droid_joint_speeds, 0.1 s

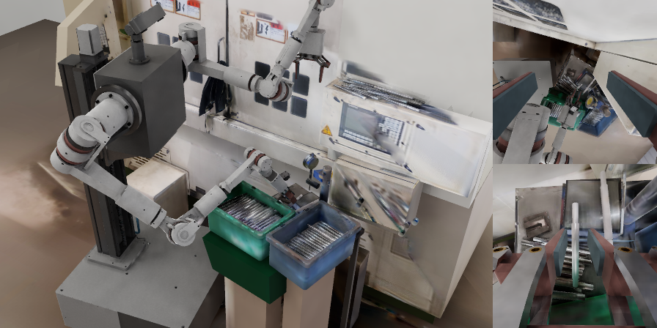R joints 142 -98 -141 -75 35 79 3, 477 150 86, 33 46 -82, 82 -57 1, 25. L joints 1 107 60 76 -113 147 -44, 461 384 454, -1 1 -100, 100 1 -1, 78. Camera 872 -1411 1333, -28 78 -56, 94 34 0

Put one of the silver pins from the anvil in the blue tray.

[0.00, -0.01, -0.01, 0.00, -0.01, 0.00, 0.01, 0.66, 0.00, 0.00, 0.00, 0.00, 0.00, 0.00, 0.00, 0.00]
